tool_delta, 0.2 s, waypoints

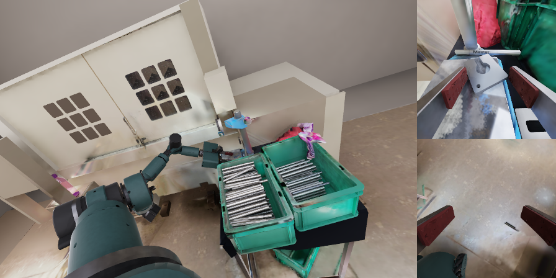R 483 835 -220, 43 87 26, 55 -2 -84, 86. L -83 575 695, 87 50 -1, -2 0 -100, 51. Base. Head 58 43. Camera 644, -18 52 83, 94 33 0

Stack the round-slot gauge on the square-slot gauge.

R500500500500500500500 L498498496497500502460
